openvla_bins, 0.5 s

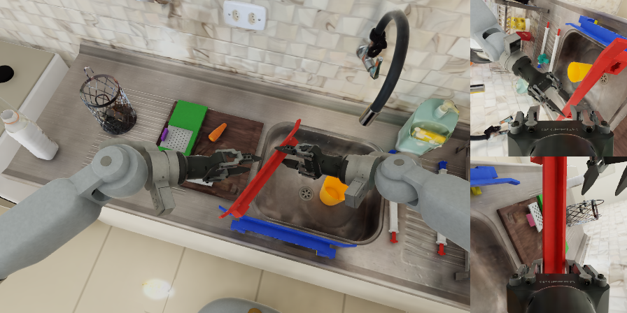R 119 -5 825, -78 -19 60, -28 -75 -60, 38. L 39 19 714, 85 -2 52, -45 47 76, 53. Camera 1025, 0 -41 -91

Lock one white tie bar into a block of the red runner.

133 135 124 137 121 102 0 143 142 156 137 148 160 135
